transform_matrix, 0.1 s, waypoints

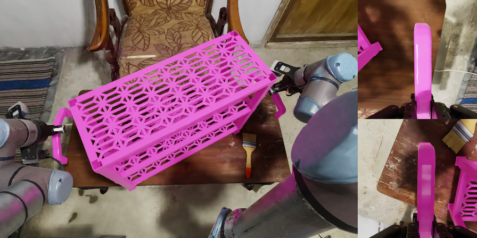R 593 -411 220, 38 19 -91, -46 89 0, 19. L 427 395 227, 42 4 -91, -9 100 0, 19. Camera 135 -35 943, 42 -1 -91, -2 -100 0
right matrix: -0.807 -0.455 0.377 0.593 -0.414 0.890 0.188 -0.411 -0.421 -0.004 -0.907 0.220; gripper: 0.019
left matrix: -0.905 -0.093 0.416 0.427 -0.083 0.996 0.040 0.395 -0.418 0.002 -0.908 0.227; gripper: 0.019

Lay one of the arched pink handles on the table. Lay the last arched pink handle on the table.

right matrix: -0.810 -0.446 0.381 0.592 -0.403 0.895 0.190 -0.410 -0.425 0.000 -0.905 0.184; gripper: 0.000
left matrix: -0.903 -0.105 0.416 0.426 -0.096 0.994 0.042 0.395 -0.418 -0.002 -0.909 0.190; gripper: 0.000
